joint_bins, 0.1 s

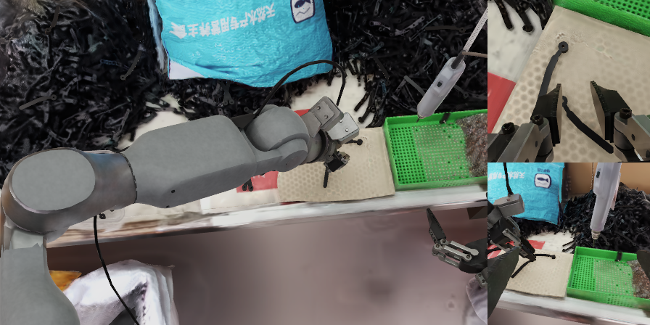R joints -99 62 72 132 40 -30 -27, 425 -328 232, 93 27 -26, 28 -96 1, 100. L joints -28 -82 82 -73 -103 35 -6, 582 -179 59, 28 -45 -85, -84 -54 1, 25. Camera 101 5 1143, 39 1 -92, 1 -100 0

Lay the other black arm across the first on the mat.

128 128 128 128 128 128 128 255 125 125 136 137 140 119 153 64
